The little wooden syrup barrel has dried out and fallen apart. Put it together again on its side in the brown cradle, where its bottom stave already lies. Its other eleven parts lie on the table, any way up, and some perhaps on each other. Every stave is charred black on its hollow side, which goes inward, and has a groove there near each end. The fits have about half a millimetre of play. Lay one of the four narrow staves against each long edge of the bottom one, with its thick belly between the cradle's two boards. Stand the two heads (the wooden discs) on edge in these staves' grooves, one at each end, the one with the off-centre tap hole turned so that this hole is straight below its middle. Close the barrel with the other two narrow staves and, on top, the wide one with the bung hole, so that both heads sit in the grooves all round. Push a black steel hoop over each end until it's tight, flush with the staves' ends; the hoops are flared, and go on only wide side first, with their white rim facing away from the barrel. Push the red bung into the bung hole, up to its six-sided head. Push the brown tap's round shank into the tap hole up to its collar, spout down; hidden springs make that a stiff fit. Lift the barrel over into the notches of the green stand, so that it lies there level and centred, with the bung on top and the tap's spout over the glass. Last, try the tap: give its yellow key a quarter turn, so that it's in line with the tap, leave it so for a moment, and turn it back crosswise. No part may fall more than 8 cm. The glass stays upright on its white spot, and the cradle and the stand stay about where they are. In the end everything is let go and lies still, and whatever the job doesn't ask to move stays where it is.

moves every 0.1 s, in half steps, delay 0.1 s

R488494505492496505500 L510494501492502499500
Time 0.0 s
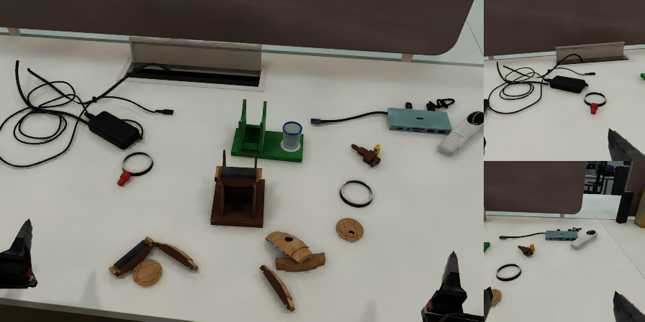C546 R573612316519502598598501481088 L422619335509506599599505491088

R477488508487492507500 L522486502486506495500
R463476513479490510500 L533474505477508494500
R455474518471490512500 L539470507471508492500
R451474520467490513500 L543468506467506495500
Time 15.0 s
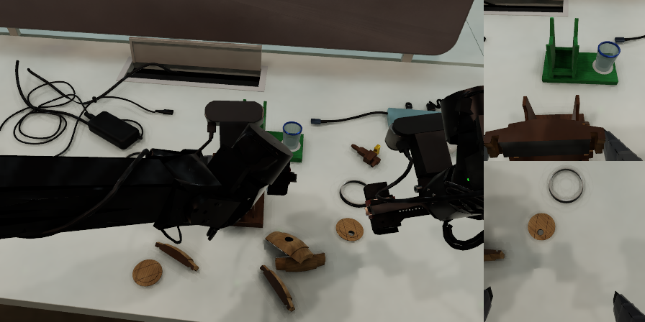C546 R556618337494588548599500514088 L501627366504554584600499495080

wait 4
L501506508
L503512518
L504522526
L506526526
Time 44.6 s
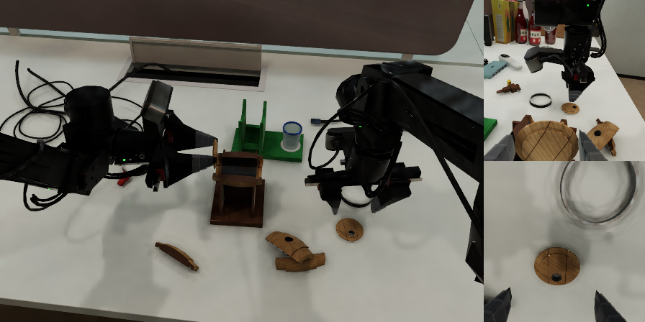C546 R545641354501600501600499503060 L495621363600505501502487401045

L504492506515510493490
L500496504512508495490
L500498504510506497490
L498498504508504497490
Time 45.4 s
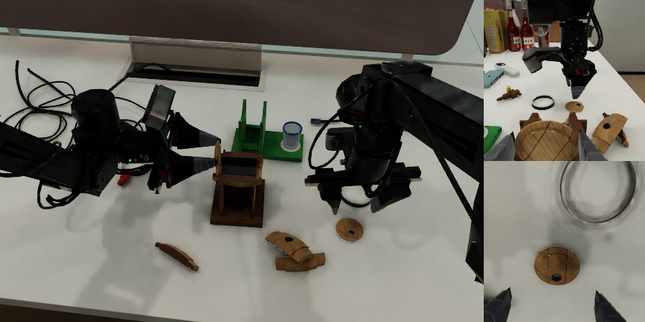C546 R545641354501600501600499503060 L495624366600500495495497400045

L500488498
L500490498
L500490500
L502490500
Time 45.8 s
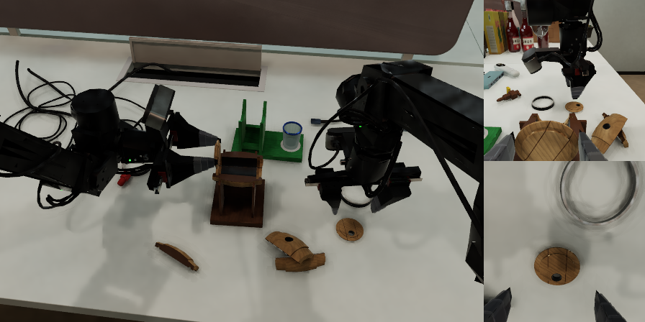C546 R545641354501600501600499503060 L495624366600500494494497400045

L500492500
L500494500
L500494500
L500496500
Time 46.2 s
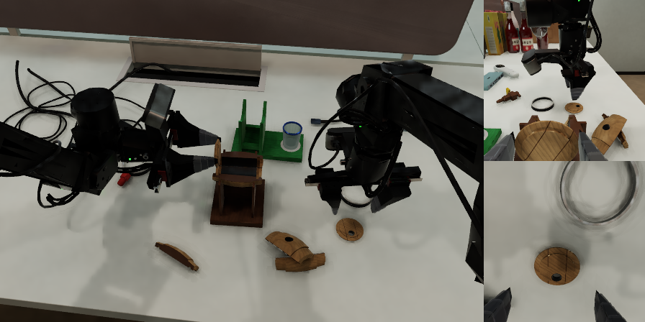C546 R545641354501600501600499503060 L495623366600500494494498400045

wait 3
L502502498
L504508498500502502490
L504514498
L506520498
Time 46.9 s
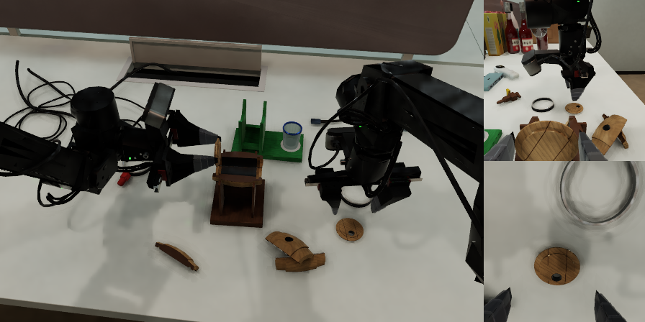C546 R545641354501600501600499503060 L495623366600500494494498400045

L504524498
L504526498
L502518498
L502520498
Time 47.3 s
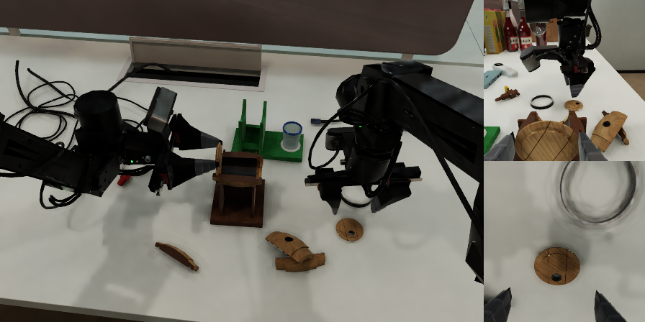C546 R545641354501600501600499503060 L496625366600500493493498400045

L502524498
L502524498
L502522498
L502520498
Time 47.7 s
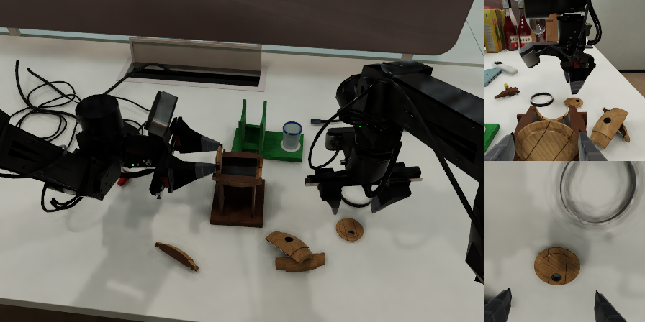C546 R545641354501600501600499503060 L496627366600500493493499400045

L502518498
L502516498
L502514498
L502514498
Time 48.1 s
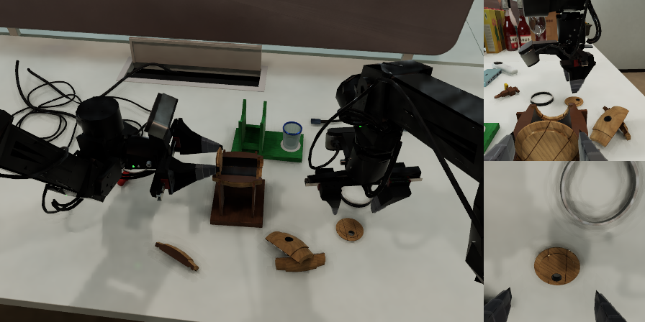C546 R545641354501600501600499503060 L496628366600500493493499400045

L502514498
L502514498
L502512498
L502508498
L502504500
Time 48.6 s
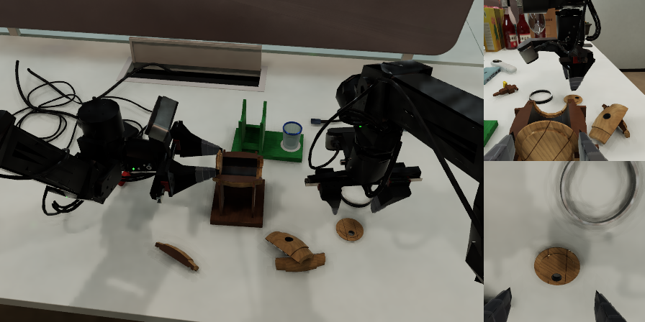C546 R545641354501600501600499503060 L496629366600500493493499400045

hold
hold
R500510500 L502500500500500500514
R500520500 L502500500500500500510
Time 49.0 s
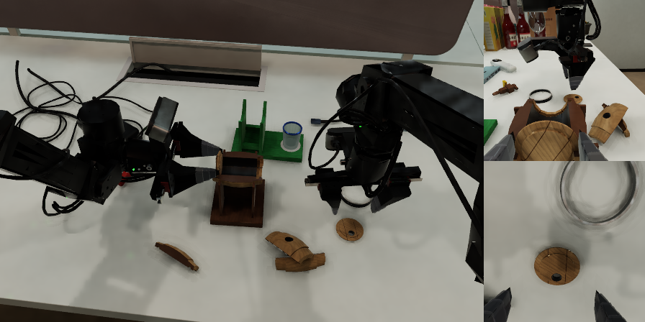C546 R545641354501600501600499503060 L496629366600500493493498400047

R500532504 L492498501500500500506
R500542506 L480498506
R500546506 L464494505
R500546504 L452490504498498502500
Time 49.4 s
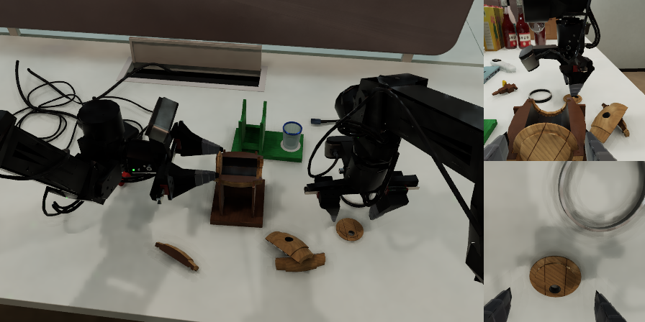C546 R545646354501600501600499503060 L495630366600501493493498400055

R498534504 L450482498494492502500
R498526504 L451478494492486505500
R498516504 L459482491487478507500
R500510502 L465484493481472510500
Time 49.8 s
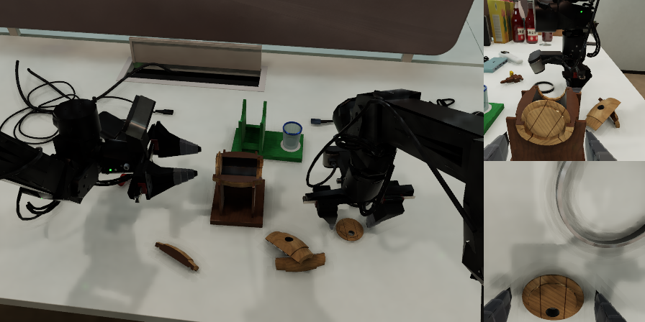C546 R545651354501600502600499503060 L486628365600503500500491400055

R500508500 L469486493479470512500
R500508500 L469488493479470514500
R498506502 L467490491479470516500
R498506502 L467492491479472518500
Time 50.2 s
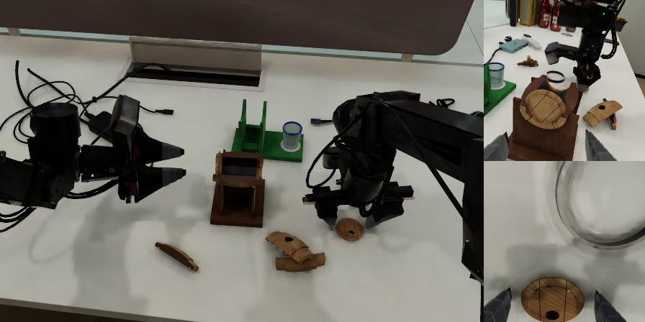C546 R545652354501600502600499503060 L481626363598513517520478405055

R500504502500500500479 L467492491480472520533
R500504502500500500479 L469494489480472520533
R498504500500500500489 L467494487482472522520
R498504500500500500493 L467496487480472522500
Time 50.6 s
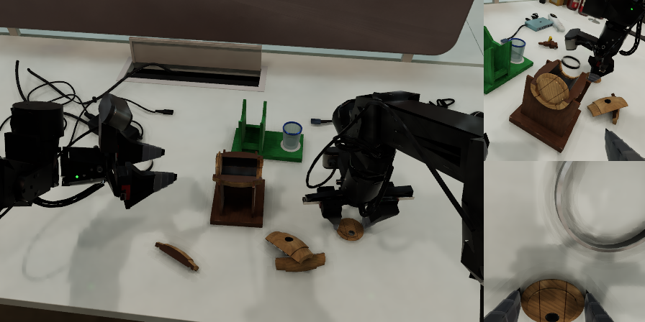C546 R545652354501600502600498503046 L476625360591527530538470412083

R500502500500500500493 L469496487482474524500
R500502500500500500493 L469496487480474524500
L469492487482474526500
L467490487482474526500
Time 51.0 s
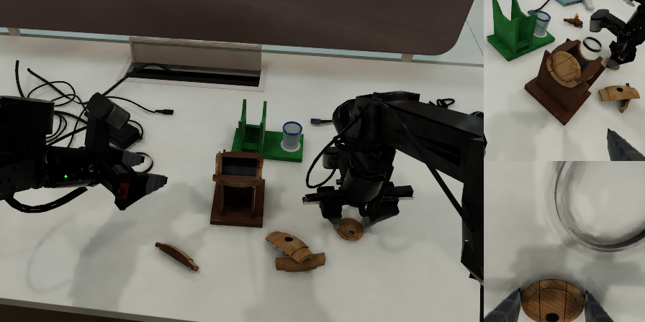C546 R545652354501600502600498503046 L470625357578548541559468426087

L467492487484474527500
L467494487484476527500
L467492487484476529500
L467490487484476529500
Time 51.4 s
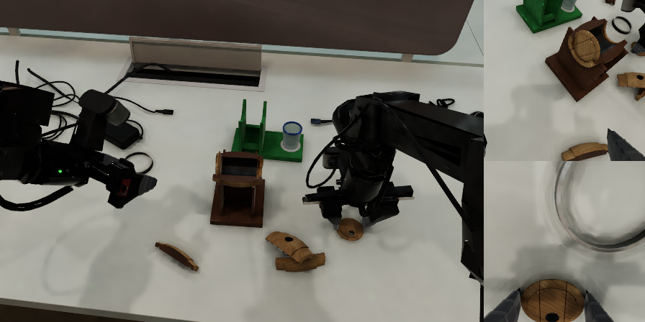C546 R545652354501600502600498503046 L464624354560566545575474438087

L465490485487478531500
L467492485488480529500
L475494490494486519500
L479492494495488514500
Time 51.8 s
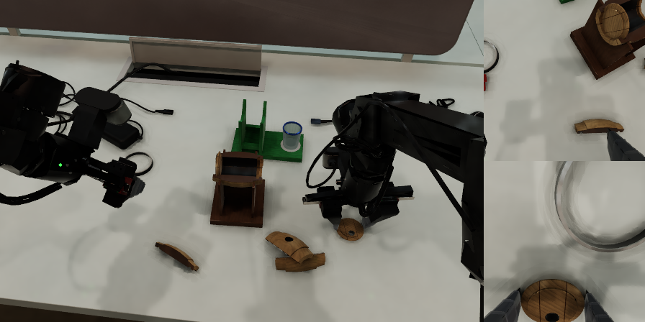C546 R545652354501600502600498503046 L458623351542579545584485448087

L482488496495488514500
L484488495495488514500
L484494495495490512500
L484496495497490514500
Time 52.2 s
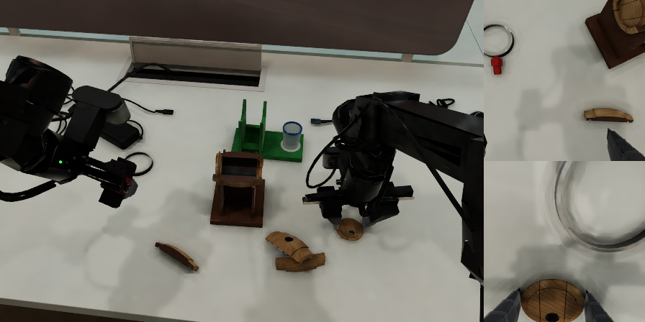C546 R545652354501600502600498503046 L455622349530584544588493454087

L484492497497490514500
L486492499497492510500
L490494501498494504500
L496496502
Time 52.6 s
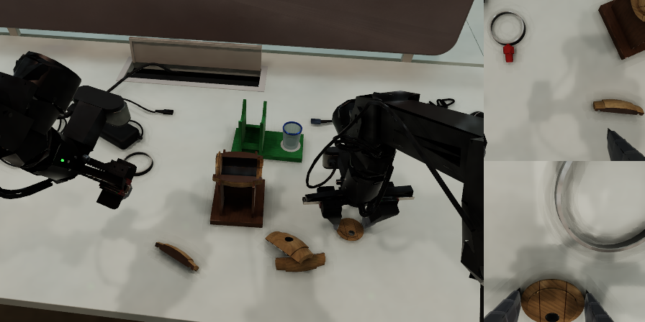C546 R545652354501600502600498503046 L452622348520588543590500457087

L498494504
R500502500500500500504 L498494504
R500502500500500500490 L498494504
L498496504
R500502500500500500504 L498496504
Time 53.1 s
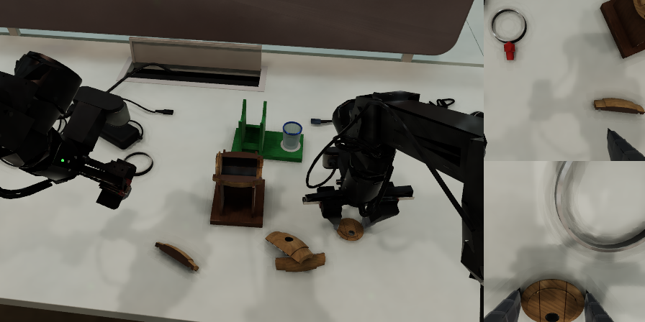C546 R545652354501600502600498503046 L452622347519588542591500458087

L498496502
hold
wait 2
R500490500 L513512493502502500500
R500478500 L525528486504504500500
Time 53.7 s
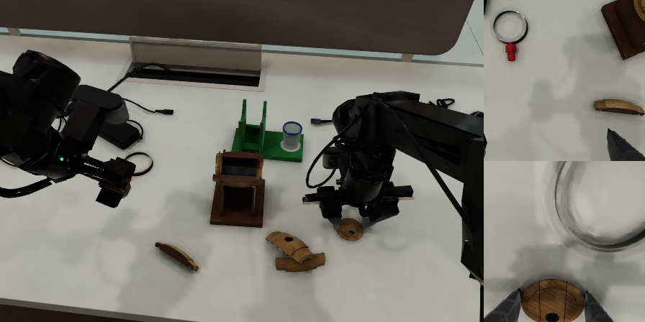C546 R545652354501600502600498503046 L452622348519588543591500458087

R496462500502500504500 L538544475504508500500
R494448500504500506500 L544550472504508498500
R494452499504500506500 L534536479504506498500
R490458501509500513490 L534536479504504498500
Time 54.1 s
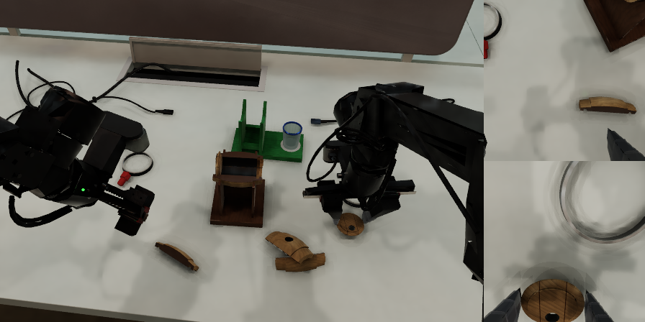C546 R545649355500600502600500503046 L458629343521587544589501454087

R484462501514498519490 L540544477506506498500
R484466505516498519504 L536540477504506498500
R479468510520496522500 L536540479504506498500
R475470510522494526500 L540548475504506498500
